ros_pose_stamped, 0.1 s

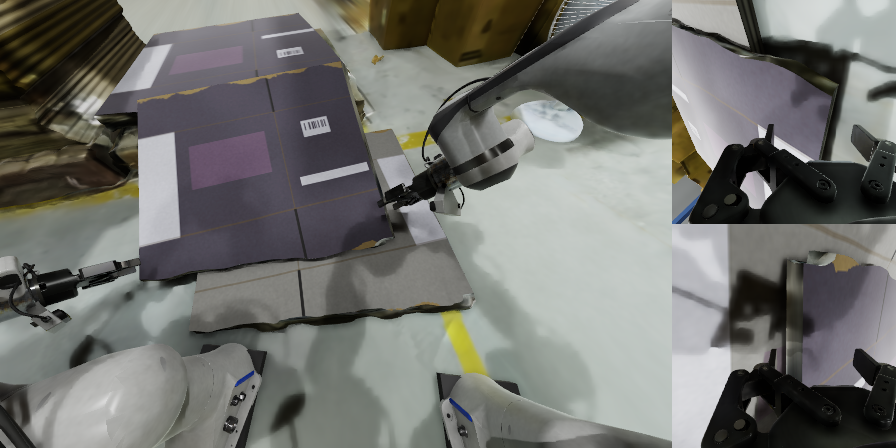R 493 -93 96, -5 68 -74, -39 67 64, 88. L 238 646 81, 62 -44 -65, -12 77 -63, 87. Camera 125 10 605, 49 9 -86, 10 -99 -5
right_pose: {position: {x: 0.4932, y: -0.0935, z: 0.0957}, orientation: {x: -0.192, y: 0.912, z: 0.360, w: 0.049}}
right_gripper: {position: 0.0876}
left_pose: {position: {x: 0.2381, y: 0.6464, z: 0.0814}, orientation: {x: -0.164, y: 0.893, z: -0.300, w: 0.293}}
left_gripper: {position: 0.0872}

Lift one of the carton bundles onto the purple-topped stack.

right_pose: {position: {x: 0.5026, y: -0.0886, z: 0.0876}, orientation: {x: -0.193, y: 0.908, z: 0.367, w: 0.059}}
left_pose: {position: {x: 0.2460, y: 0.6464, z: 0.0744}, orientation: {x: -0.158, y: 0.889, z: -0.302, w: 0.304}}
